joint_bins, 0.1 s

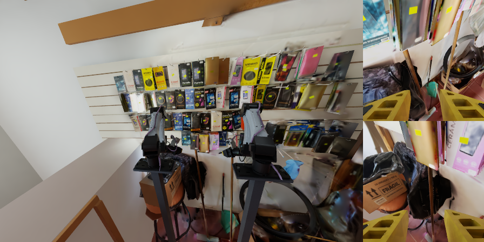R joints -9 156 31 82 -49 -27, 319 -174 137, 59 67 -45, 70 -70 -13, 35. L joints 10 156 31 83 46 24, 327 184 139, 63 -63 -46, -65 -75 14, 30. Camera -411 1 694, 91 18 -37, 16 -98 -8

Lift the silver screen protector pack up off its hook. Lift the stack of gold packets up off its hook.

133 141 146 126 122 127 101 129 141 144 127 139 132 80
